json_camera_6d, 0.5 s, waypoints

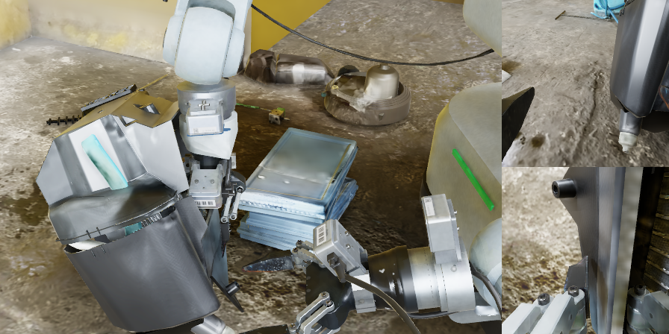R -50 119 895, 3 92 39, -100 2 1, 18. L -14 148 686, -96 17 21, 8 -55 83, 101. Camera 708, 2 -85 -52
{"right": {"position": [-0.050, 0.119, 0.895], "rotation": [-0.003, 0.395, -0.919, -1.000, 0.022, 0.012], "gripper": 0.018}, "left": {"position": [-0.014, 0.148, 0.686], "rotation": [-0.259, -0.815, -0.518, 0.078, -0.552, 0.830], "gripper": 0.101}}

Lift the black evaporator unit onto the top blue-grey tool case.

{"right": {"position": [0.015, -0.016, 0.956], "rotation": [0.035, 0.404, -0.914, -0.999, 0.045, -0.018], "gripper": 0.000}, "left": {"position": [-0.014, 0.148, 0.686], "rotation": [-0.259, -0.815, -0.518, 0.076, -0.552, 0.831], "gripper": 0.101}}
